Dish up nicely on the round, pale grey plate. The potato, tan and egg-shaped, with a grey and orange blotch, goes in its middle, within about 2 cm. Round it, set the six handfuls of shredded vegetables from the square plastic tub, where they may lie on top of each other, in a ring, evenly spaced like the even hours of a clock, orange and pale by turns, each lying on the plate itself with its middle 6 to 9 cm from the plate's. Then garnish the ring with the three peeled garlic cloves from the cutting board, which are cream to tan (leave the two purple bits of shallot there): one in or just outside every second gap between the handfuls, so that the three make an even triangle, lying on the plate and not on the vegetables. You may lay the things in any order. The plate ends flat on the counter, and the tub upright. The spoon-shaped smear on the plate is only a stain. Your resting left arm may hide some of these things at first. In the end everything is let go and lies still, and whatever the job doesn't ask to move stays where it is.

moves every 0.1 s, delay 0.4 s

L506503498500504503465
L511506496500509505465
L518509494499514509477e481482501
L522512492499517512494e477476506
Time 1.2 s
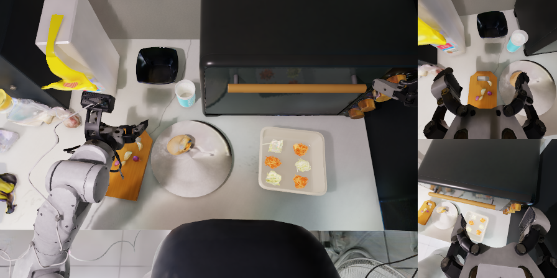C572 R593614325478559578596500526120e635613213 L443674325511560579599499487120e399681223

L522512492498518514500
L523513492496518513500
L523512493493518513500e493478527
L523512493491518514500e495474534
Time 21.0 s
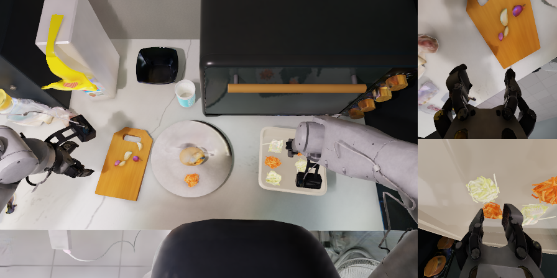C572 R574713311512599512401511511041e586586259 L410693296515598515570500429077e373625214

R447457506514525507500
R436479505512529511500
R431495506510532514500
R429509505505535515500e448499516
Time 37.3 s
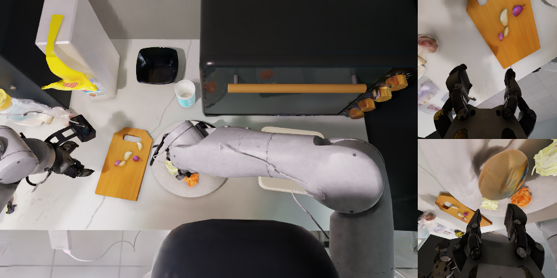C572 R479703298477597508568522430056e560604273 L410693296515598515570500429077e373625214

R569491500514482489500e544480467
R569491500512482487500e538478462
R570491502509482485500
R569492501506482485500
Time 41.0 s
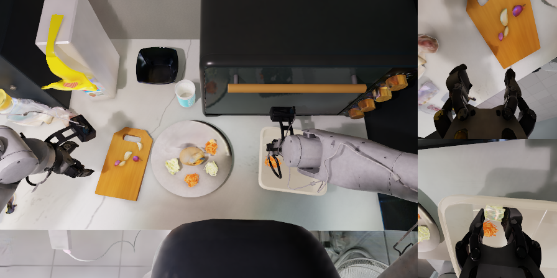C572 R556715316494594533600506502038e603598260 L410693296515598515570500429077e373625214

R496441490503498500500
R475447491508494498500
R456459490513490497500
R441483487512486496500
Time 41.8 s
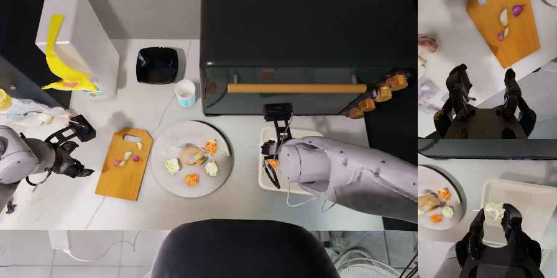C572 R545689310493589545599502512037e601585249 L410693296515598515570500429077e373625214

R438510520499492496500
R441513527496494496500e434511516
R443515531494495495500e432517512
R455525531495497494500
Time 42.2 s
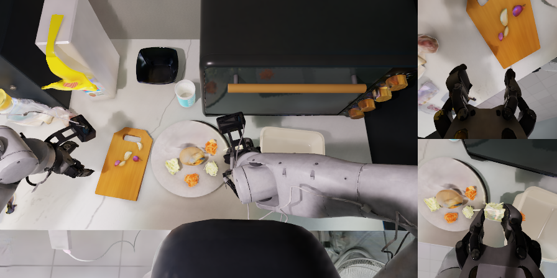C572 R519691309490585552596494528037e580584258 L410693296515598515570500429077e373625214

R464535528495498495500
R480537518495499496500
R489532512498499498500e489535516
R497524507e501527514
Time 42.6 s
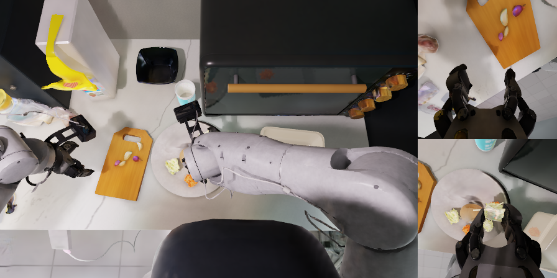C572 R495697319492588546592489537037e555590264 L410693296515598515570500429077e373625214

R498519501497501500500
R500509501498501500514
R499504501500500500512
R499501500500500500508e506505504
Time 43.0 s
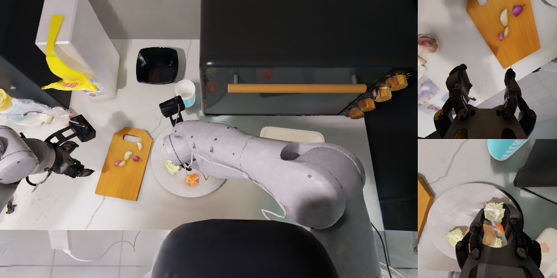C572 R487710326496590543591485539037e544602270 L410693296515598515570500429077e373625214

Re506505504
hold
hold
hold
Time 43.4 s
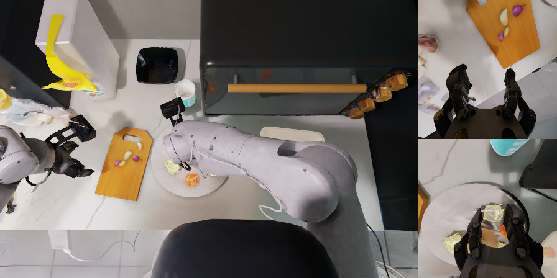C572 R487713326497591541591486539048e544606271 L410693296515598515570500429077e373625214

hold
hold
hold
hold
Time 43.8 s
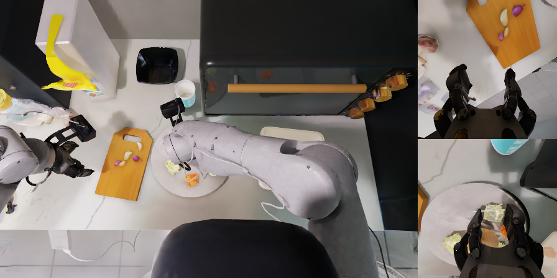C572 R487714326497591541591486539049e545607272 L410693296515598515570500429077e373625214

hold
R504486496501499501500
R507471492
R523458486504495503506
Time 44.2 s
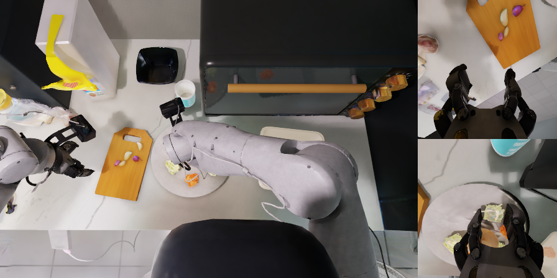C572 R487713326496591541591486539049e546606272 L410693296515598515570500429077e373625214

R537455479505491504506
R553463475505489503500
R558472475505487502500
R565482474501487500500
R566486475499487498500
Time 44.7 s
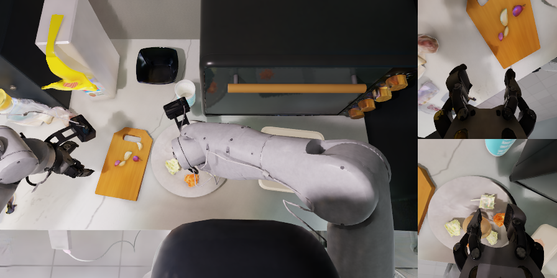C572 R493702322491590543589488543053e555597269 L410693296515598515570500429077e373625214

R568489475495487496500
R568490475492487494500
R568492477488488495500
R567494478485488496500
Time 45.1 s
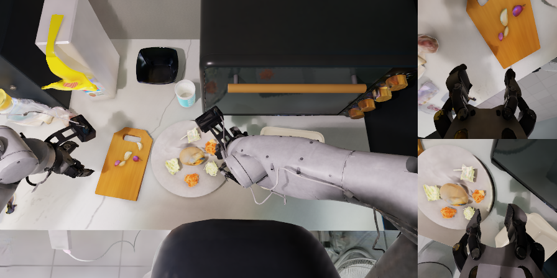C572 R517692313480588544579488560055e580583258 L410693296515598515570500429077e373625214

R552503486488492497500
R536511492492495499500
R517510495496497500500
R506504498
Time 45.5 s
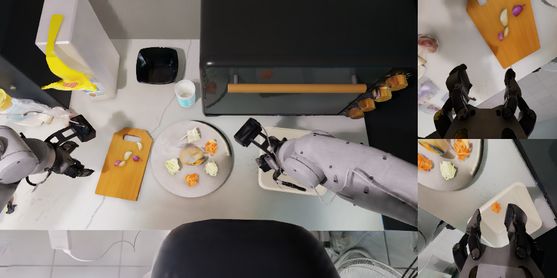C572 R544689302480595525563493577055e597578244 L410693296515598515570500429077e373625214

hold
hold
hold
hold
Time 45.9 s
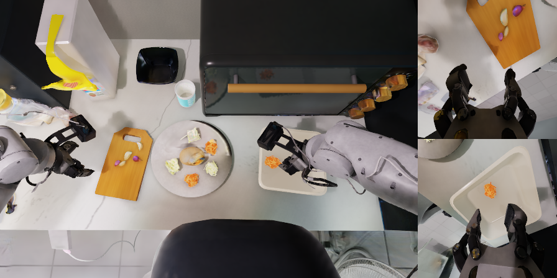C572 R557692300481597514557499582055e603580241 L410693296515598515570500429077e373625214

R497513502
R494527504
R492540502
R491545503
R492539502
R494530501
R496520502
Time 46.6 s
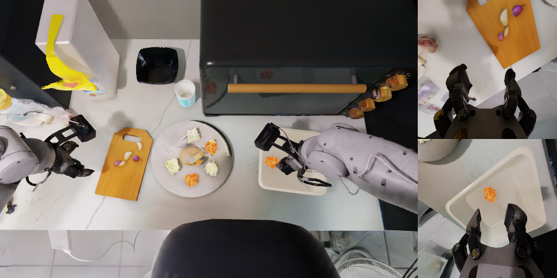C572 R555699301480597515558499582055e601583246 L410693296515598515570500429077e373625214

R497514501
R498507501499499500495
R499504500499499500495
R499502500500499500494
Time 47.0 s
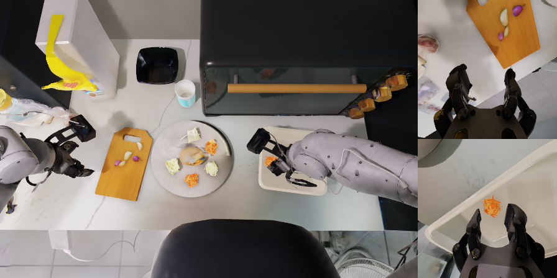C572 R552712302480597515558499582055e598589256 L410693296515598515570500429077e373625214

R499501500500500499494
R499500500500500499494
R499500499499499500494
R500501499499499500494
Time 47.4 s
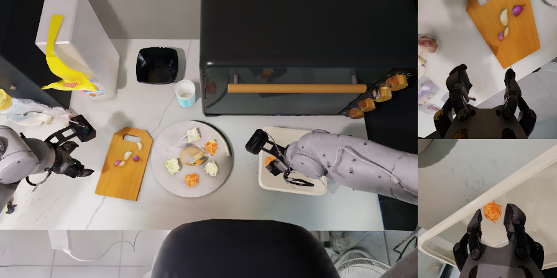C572 R552715303480597514557500582050e597591258 L410693296515598515570500429077e373625214

R501501500500500500494
R500500500500500500494
R500500500500500500494
R500500500500500500494
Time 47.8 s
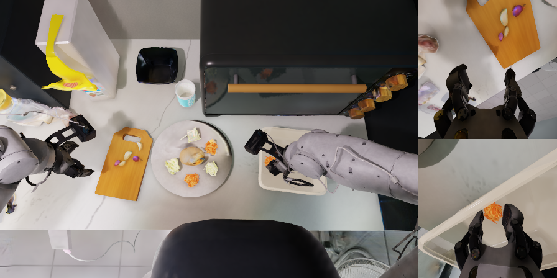C572 R552715302480597514557500582042e597591258 L410693296515598515570500429077e373625214

R500500500500500500495
R501486499500500500507
R502472498
R501451499
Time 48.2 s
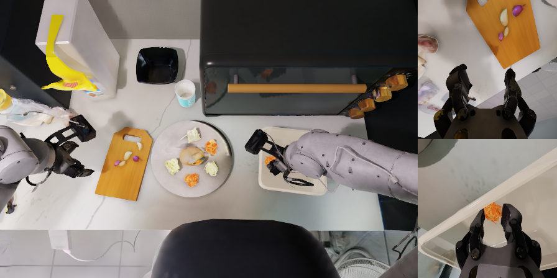C572 R552715303480597514557500582037e597591258 L410693296515598515570500429077e373625214

R499438499502499501500
R478443507508496502500
R458455511511495503500
R442477511511492505500
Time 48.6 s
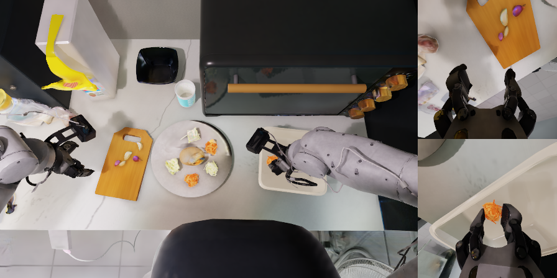C572 R552708301481597512557501582036e598587254 L410693296515598515570500429077e373625214

R436492513511491506500
R435502511507491505500
R435503512505491505500
R434503513503491504500
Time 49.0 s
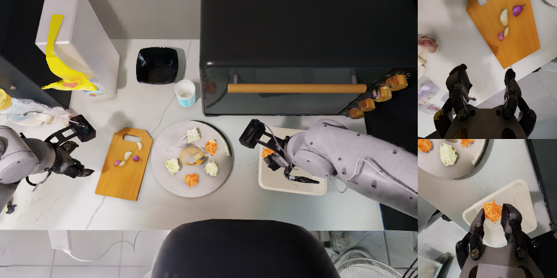C572 R541688304476595521553494585036e596579245 L410693296515598515570500429077e373625214

R434503512501492503500
R434503513498492501500
R434504513496491500500
R436513514495492499500
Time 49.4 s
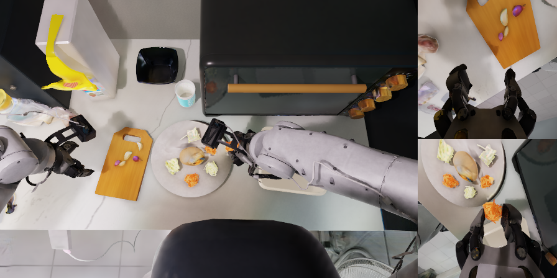C572 R512688308465590527541489590036e582581255 L410693296515598515570500429077e373625214

R439523513494493498500
R454538510495495498500
R466547508497498498500
R483545504497499498500
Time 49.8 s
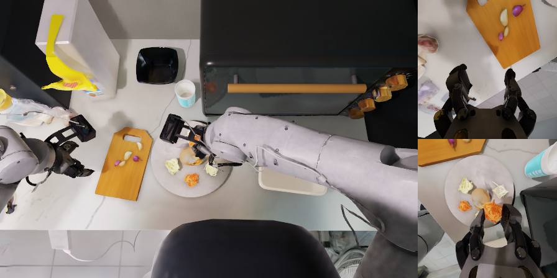C572 R488689312462591520532493595036e567587264 L410693296515598515570500429077e373625214

R490537501e491533512
R496525503e500525510
R496517500
R498508501499501500514
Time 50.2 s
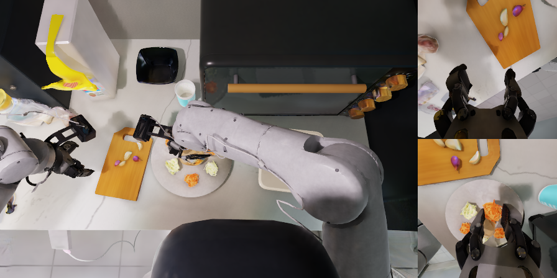C572 R471704315465593512526497597036e550602271 L410693296515598515570500429077e373625214

R500504501500501500512
R500501501500500500507e505506503
Re505505503
hold
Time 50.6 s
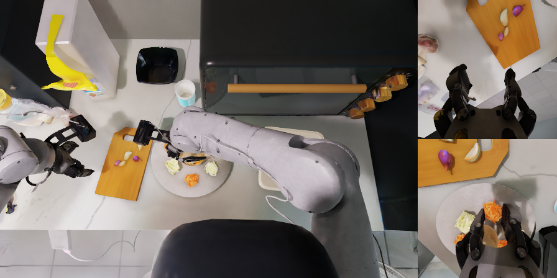C572 R469713315465593511525499597038e548611274 L410693296515598515570500429077e373625214

hold
hold
hold
hold
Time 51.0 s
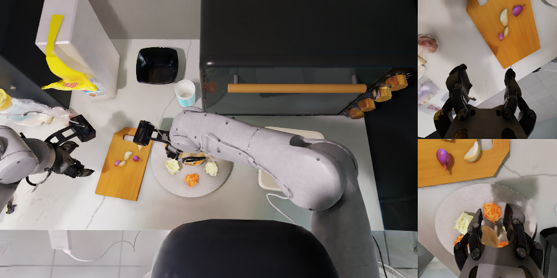C572 R469714315465593510525499597048e548612275 L410693296515598515570500429077e373625214

hold
hold
hold
R504487498 L508501503505500503462
R508473497501501500500 L517503506510501505462
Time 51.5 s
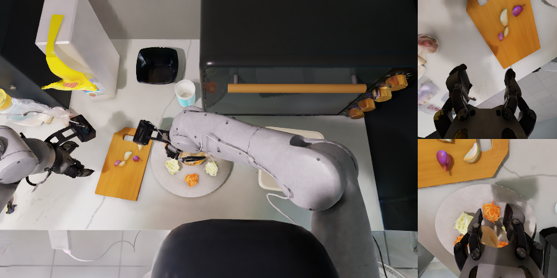C572 R469714316465593511525499597048e549612275 L410693296515598515570500429077e373625213

R520457495503503501522 L525505504510502505474
R532449490503504502522 L525507503509502504493
R545455487504507502513 L525507504505503502500
R553464485504509501500 L525508504
R560478480502510499500 L524508505497502501500
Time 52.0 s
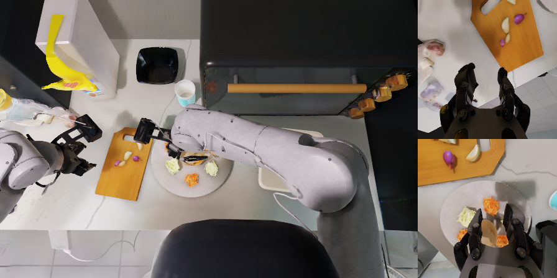C572 R472707315465593512527498596052e553607274 L413693299510597524570510430043e373625214

R562486481502512499500 L523509505493502501500
R563493479500512497500 L521511505489501500500
R564495479498512496500 L520512506487501500500
R564496479496512495500e540491470 L516515505488501500500
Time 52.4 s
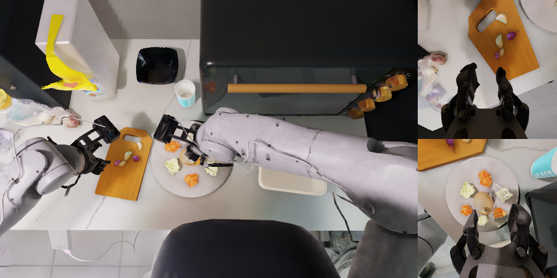C572 R491691310465592520538494592069e571591266 L423695301507595529568517429040e374625220

R564496480494513494500 L513518505490501500500
R563495480492513494500 L505513502494500501500
R564495481491513493500 L501505500
R563495481490512494500
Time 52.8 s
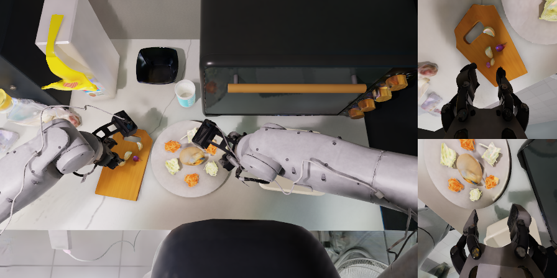C572 R517688304474593525553493584069e589584256 L432700303509599514567505426040e378624234

R562496481488512494500
R550496485490510495500
R538496490493508497500
R519498495496504499500
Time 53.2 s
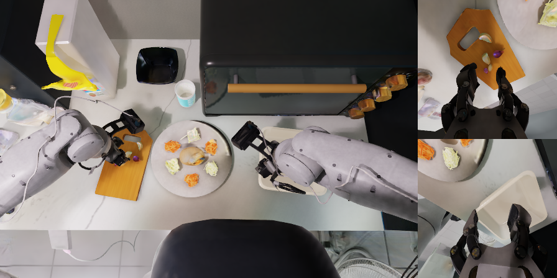C572 R544687296488598516567496574069e602582245 L434703304508599507567500425040e380624240

R506499499
hold
hold
hold
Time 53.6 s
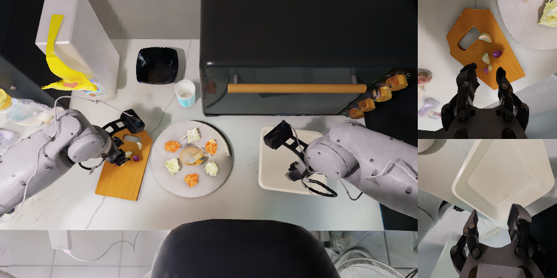C572 R563686291496600505576500565069e609583237 L434703304508599507567500425040e380624240

L500501501498490501500
L500503503496479501500
L502504504495472502500
L502504505494467503500
L503503506494466503500
L502503506494466502500
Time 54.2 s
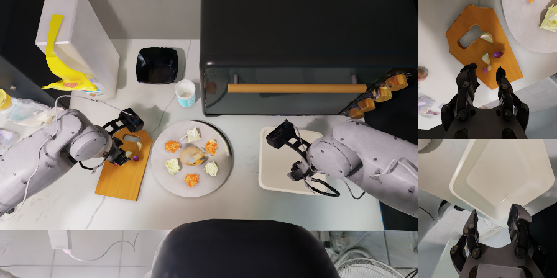C572 R564686291496600504576500565069e609583237 L434704304507600506574499433040e381624242

L502504505494467502500
L501504505494467503500
L502510504496477502500
L502517503498486501500e506501508
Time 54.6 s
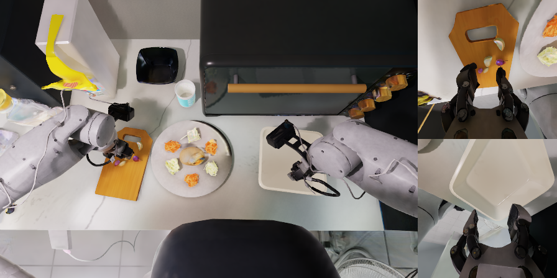C572 R564686291496600504576500565069e609583237 L435706306502600498597497477040e385625248

L501516500499493500500e504498505
L497511500
L498505501500500500495
L500503500500500500495
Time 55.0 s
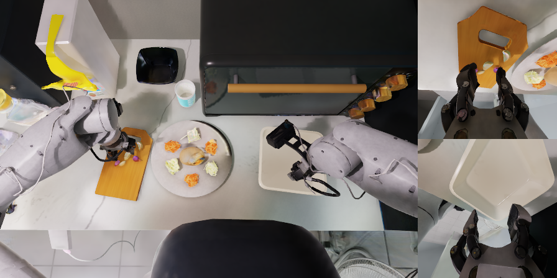C572 R564686291496600504576500565069e609583237 L436709307502600492599499517040e388626252

L501501500500500500494
L501500500500500500494
L500500501500501500494
L500500501500500500494
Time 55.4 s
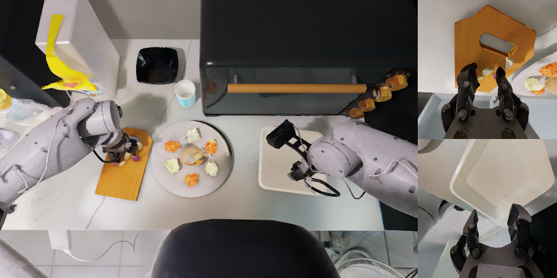C572 R564686291496600504576500565069e609583237 L435713307502600491598500521037e389626253

L500500501501500500494
L500500501501500500494
L500499500500500500494
L500499500500500500494
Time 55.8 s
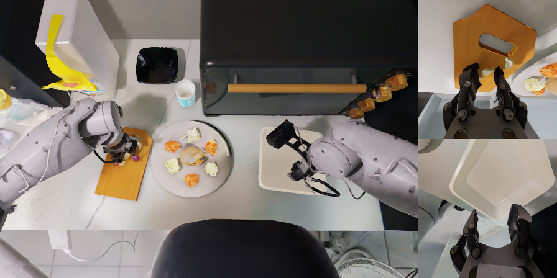C572 R564686291496600504576500565069e609583237 L435714307502600491598500521029e389626253

L500500501500500500495
L500500501500500500495
L500500501500500500507
hold
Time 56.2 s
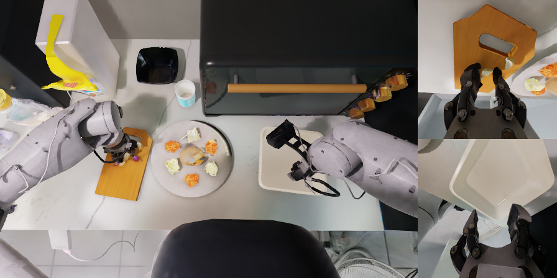C572 R564686291496600504576500565069e609583237 L435714307502600491598500521024e389626253

hold
L505487497
L509474495499500501500
L522473489497500503500
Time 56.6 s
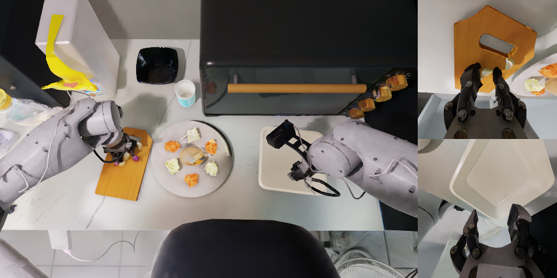C572 R564686291496600504576500565069e609583237 L435714307502600491598500521024e389626253

L533479482495500504500
L541488476493500504500e534456523
L540494476493500505500e550437524
L534498477494499508500e558442523
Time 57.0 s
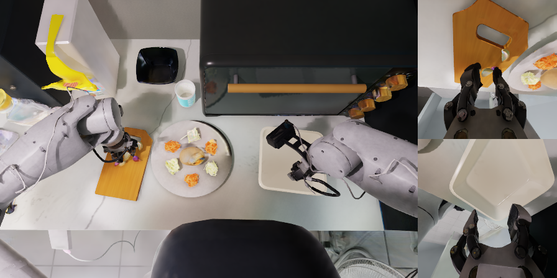C572 R564686291496600504576500565069e609583237 L438707305501599489598501522024e390623254

L534501477494499509500e560457519
L532508477495500508500
L533513477495500506500
L524519480495500504500
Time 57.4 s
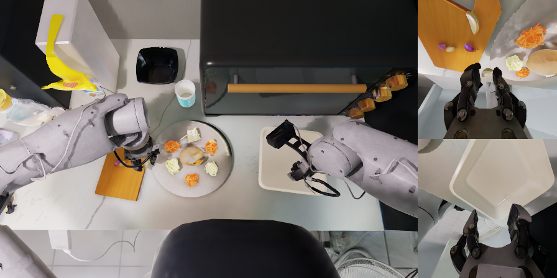C572 R564686291496600504576500565069e609583237 L456703296499598478597506523024e403609263

L516523485497500503500
L507521490498499502500e522505507
L502516493e518500503
L497509499500500502514
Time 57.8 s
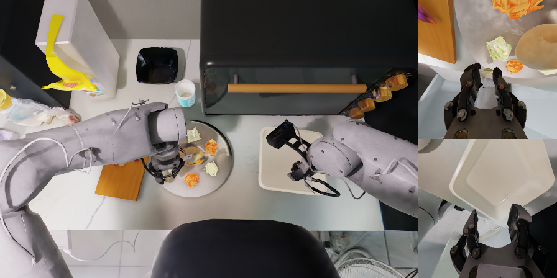C572 R564686291496600504576500565069e609583237 L471706287492595470596516523024e423600271

L498504500500500501509
L499501501
Le508494499
Le508494499
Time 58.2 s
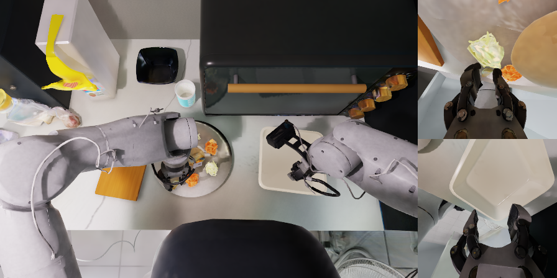C572 R564686291496600504576500565069e609583237 L475714283490594467596518522026e431601273

L497501500
hold
hold
hold
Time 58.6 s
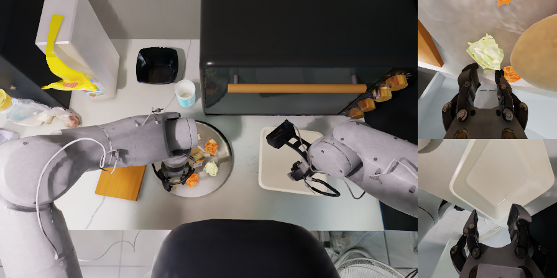C572 R564686291496600504576500565069e609583237 L475714284490594467596518522034e433600273

hold
hold
hold
L499488503
L499475506
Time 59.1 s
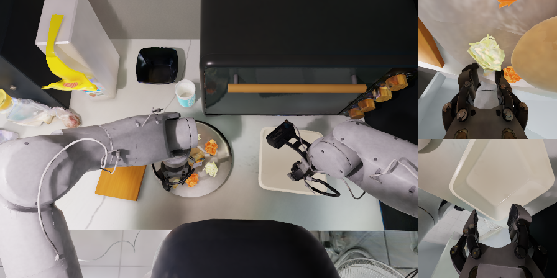C572 R564686291496600504576500565069e609583237 L475714284490594468596518523033e433600273

L492462520506500499491
L483456531511500498491e491458474
L470470540517500496495e483464473
L460487545521500496500
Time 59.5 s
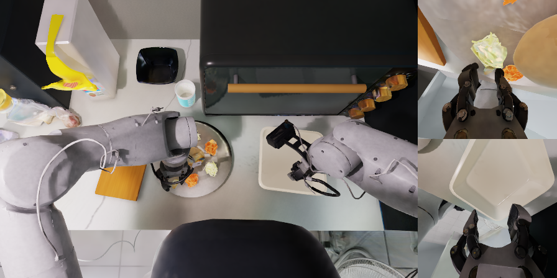C572 R564686291496600504576500565069e609583237 L474711284489594467596519522033e433597272

L455502541520499496500
L457510538519499495500
L465512528514499496500
L474510520510499497500
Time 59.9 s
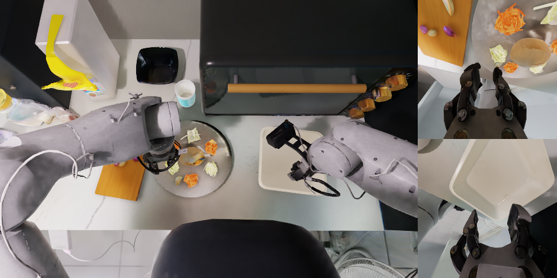C572 R564686291496600504576500565069e609583237 L465699297491599485596512524025e428586264

L488505510506500498500
L497502501
L502499499
L502499501
